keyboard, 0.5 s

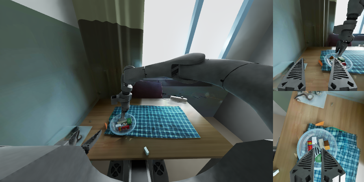R -113 484 474, -17 98 5, -20 -8 98, 28. L -274 421 294, -2 24 97, 100 0 3, 118. Base. Camera 587, 0 45 89, 100 -1 0

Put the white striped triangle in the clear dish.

R> a44 f37 w9 k1 e3 x5
